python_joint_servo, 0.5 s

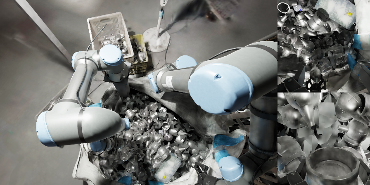R joints -75 -149 -122 5 98 93, 476 -163 436, 1 16 -99, -98 -20 -4, 80. L joints -54 -115 -107 -64 69 -53, 542 309 728, 1 -43 -90, 100 1 0, 88. Camera 368 6 1542, -28 -5 -96, -16 99 0
right.servo_j([-1.301, -2.606, -2.134, 0.087, 1.717, 1.630])
right.gripper.move(0.080)
left.servo_j([-0.951, -2.010, -1.859, -1.115, 1.211, -0.919])
left.gripper.move(0.088)

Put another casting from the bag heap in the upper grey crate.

right.servo_j([-1.304, -2.537, -2.164, 0.050, 1.717, 1.629])
right.gripper.move(0.039)
left.gripper.move(0.087)
